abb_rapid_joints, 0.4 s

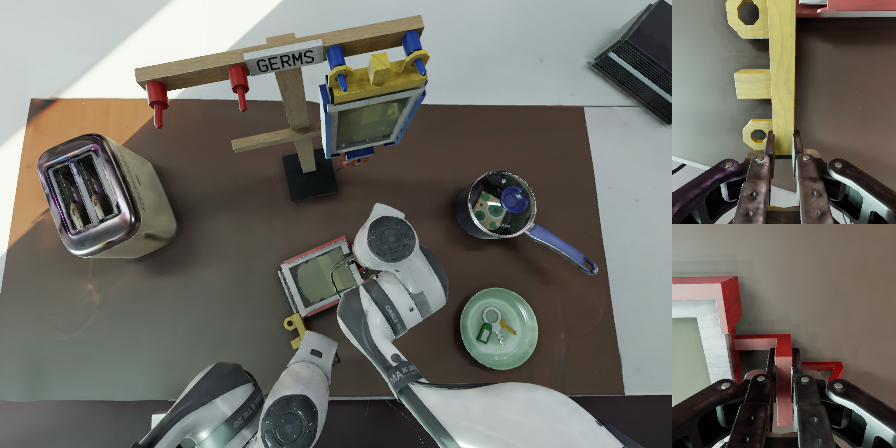R joints 37 18 -6 -115 2 133 8, 506 -87 22, -1 0 -100, 38 -92 -1, 12. L joints -57 -8 0 -146 -7 137 -72, 247 42 42, -9 -3 -100, 40 -92 -1, 18. Camera 470 4 763, 15 -2 -99, 0 -100 2
T_ROB_R: MoveAbsJ [36.5,17.9,-6.0,-115.5,2.0,133.4,8.4], vmax, fine, tool0;
T_ROB_R: g_MoveTo 12.2;
T_ROB_L: MoveAbsJ [-57.3,-7.7,-0.5,-145.7,-7.5,137.4,-72.0], vmax, fine, tool0;
T_ROB_L: g_MoveTo 17.5;

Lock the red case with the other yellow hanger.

T_ROB_R: MoveAbsJ [36.4,18.0,-5.9,-115.6,2.2,133.4,7.9], vmax, fine, tool0;
T_ROB_R: g_MoveTo 0.4;
T_ROB_L: MoveAbsJ [-56.1,-6.5,0.1,-145.6,-3.7,139.5,-72.5], vmax, fine, tool0;
T_ROB_L: g_MoveTo 0.1;
